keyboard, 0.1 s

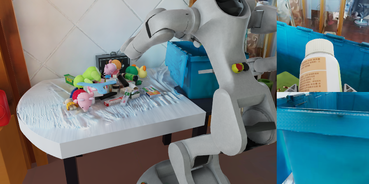R 435 393 1305, -36 34 87, 92 1 39, 119. L 409 247 1493, 77 42 49, 55 -5 -83, 55. Camera 611, 0 38 93, 100 -1 0

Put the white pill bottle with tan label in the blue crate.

L> d2 f1 w1 x10
